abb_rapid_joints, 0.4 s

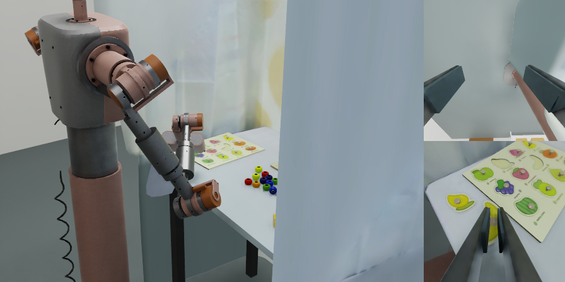R joints 118 -78 -137 -109 27 72 7, 355 -11 47, 45 55 -70, 77 -64 -1, 9. L joints -114 -86 102 -109 -12 133 -20, 446 414 90, -3 0 -100, 3 -100 0, 78. Camera -524 -1581 860, 49 78 -39, 85 -53 0
T_ROB_R: MoveAbsJ [118.4,-77.7,-137.4,-108.9,27.3,71.9,6.8], vmax, fine, tool0;
T_ROB_R: g_MoveTo 8.9;
T_ROB_L: MoveAbsJ [-113.7,-85.8,102.3,-109.1,-12.2,132.5,-19.6], vmax, fine, tool0;
T_ROB_L: g_MoveTo 78.0;

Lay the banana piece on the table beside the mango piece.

T_ROB_R: MoveAbsJ [116.0,-76.4,-138.6,-109.6,25.7,70.0,7.3], vmax, fine, tool0;
T_ROB_R: g_MoveTo 1.7;
